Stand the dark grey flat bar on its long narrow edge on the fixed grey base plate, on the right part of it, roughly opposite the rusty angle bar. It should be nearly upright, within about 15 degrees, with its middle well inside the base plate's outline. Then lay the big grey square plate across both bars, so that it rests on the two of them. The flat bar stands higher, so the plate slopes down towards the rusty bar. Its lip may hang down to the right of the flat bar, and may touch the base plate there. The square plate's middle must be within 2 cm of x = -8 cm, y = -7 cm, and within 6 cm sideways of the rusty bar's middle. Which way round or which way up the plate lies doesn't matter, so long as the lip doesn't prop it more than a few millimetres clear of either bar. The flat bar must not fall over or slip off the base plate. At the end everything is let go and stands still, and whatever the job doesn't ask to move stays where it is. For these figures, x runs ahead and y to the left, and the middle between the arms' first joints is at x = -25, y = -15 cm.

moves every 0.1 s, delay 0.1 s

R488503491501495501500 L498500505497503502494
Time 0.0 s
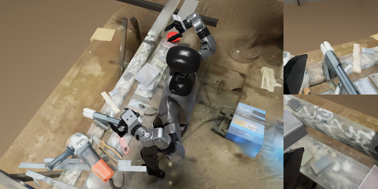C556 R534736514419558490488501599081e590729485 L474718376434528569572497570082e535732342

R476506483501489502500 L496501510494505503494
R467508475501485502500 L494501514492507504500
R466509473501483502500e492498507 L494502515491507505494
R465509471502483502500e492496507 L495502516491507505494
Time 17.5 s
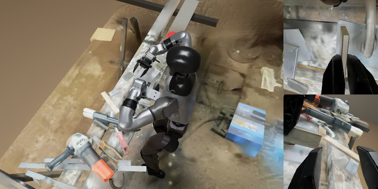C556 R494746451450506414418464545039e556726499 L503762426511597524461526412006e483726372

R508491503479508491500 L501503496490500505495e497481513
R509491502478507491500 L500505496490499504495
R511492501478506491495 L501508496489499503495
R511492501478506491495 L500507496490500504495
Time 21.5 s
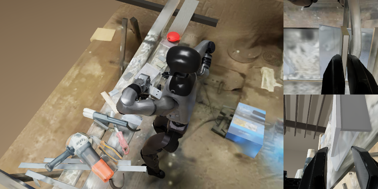C556 R528765467402518513521595525026e588732487 L503766423500600499460499408006e484706383

R504500496497500498500
R504500496497500498500
R504500496497500498500
R503500496497500499500
R504501496497500498500
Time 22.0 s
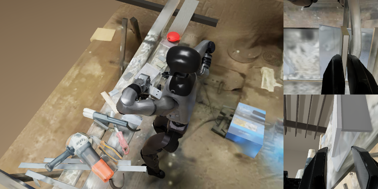C556 R528765467402518513520595525026e588732487 L503766423500600499460499408006e484706383

R504501496497500498500
R504500495497500498500
R503500495
R495500497496500500500 L498505501
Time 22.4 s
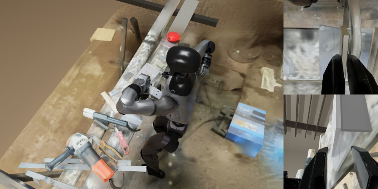C556 R528765467402518513521595525026e587732487 L503766423500600499460499408006e484707383

R487500499495501502500 L497510502
R481502500494501502500 L496512502
R480504500494501500500 L495511502
R480504499495500499500 L495508502
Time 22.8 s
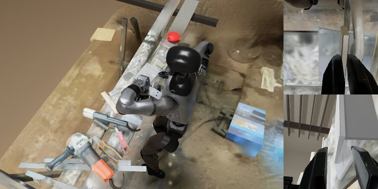C556 R523765468402515513517596523026e586735487 L503769423502600498460499409006e483708384

R480504499496500499500 L496506502
R487504498497500499500 L496505501
R493502498e503505497 L497504500
R500502497e505501496 L497504500
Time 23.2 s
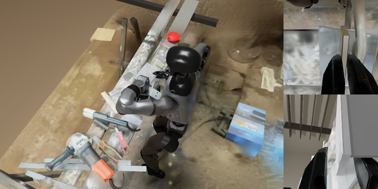C556 R515766469402515513517596521026e583739488 L503769424501600499459499409006e483708384

R501501496 L498504500
R502500496498500499474 L498504500500499501525
R503501496498500499474 L498504500500499501525
R503499496498499500487 L499502499500500500518
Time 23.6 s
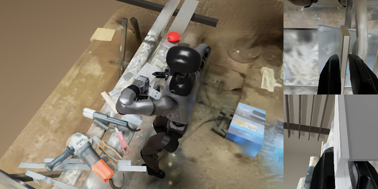C556 R515767469402516514518596520009e584739488 L502770424500600499460499408019e483709385

R503499496498499499495
R503500496498499499495
R503500496499500499495
R503500496
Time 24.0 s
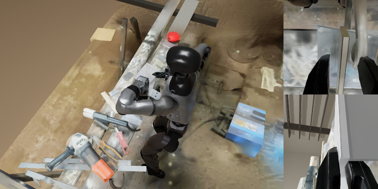C556 R515767469402516513518596520006e584739488 L502770424501600498460499408029e483709384

R502490496503499502495 L499492500
R502481497507498504495 L500484500
R501473498511498506495 L500477501
R498466499512498509495 L502475501
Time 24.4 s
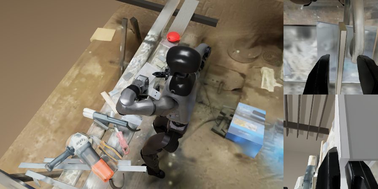C556 R515765469402516513519595525006e584739488 L501768424499600499460499408029e484708383

R495460499512499512495 L502474501
R492455499512498514495 L502474501
R494462498508499513495 L502483501
R497473498504499510495 L502491501
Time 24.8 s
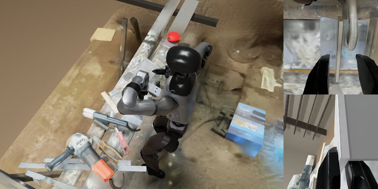C556 R514759469402512514516591539006e585737488 L501760424499600499460499408029e485704382

R500482497500499508495 L502497500
R500483496499499507495 L501498501
R500483496499499508495 L501498501
R500484497499499507495 L501498501
